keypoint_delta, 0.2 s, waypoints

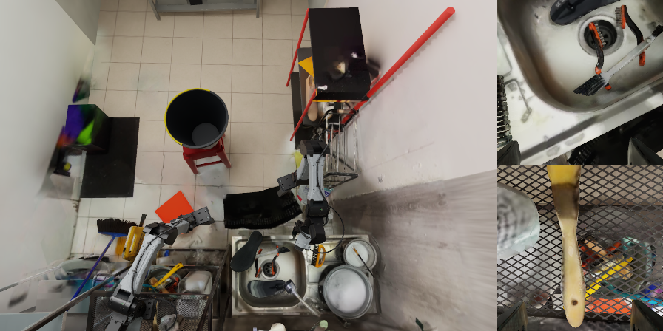R -399 1086 -346, 3 91 -42, -100 2 -3, 60. L 242 1212 -82, -18 81 -55, -91 7 40, 63. Camera 1382, 0 98 22, 100 0 0

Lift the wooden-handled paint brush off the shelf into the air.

R496498498501501505510503503 L444482530475462471455466467
